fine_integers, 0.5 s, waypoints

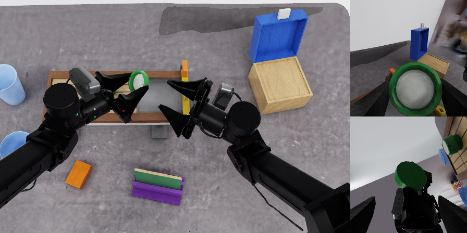R 370 -45 234, 54 84 3, -34 25 -91, 73. L 409 26 230, 55 -83 -9, -79 -56 26, 55. Camera -13 -14 928, 43 -6 -90, -6 -100 4
37007,-4543,23418,-13556,7387,-1071,7261,40919,2619,23007,17587,-6576,13889,5477

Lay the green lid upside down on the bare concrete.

31352,-14778,17118,-18618,6037,-8824,7420,44093,-2281,14577,25497,-8659,10201,4170
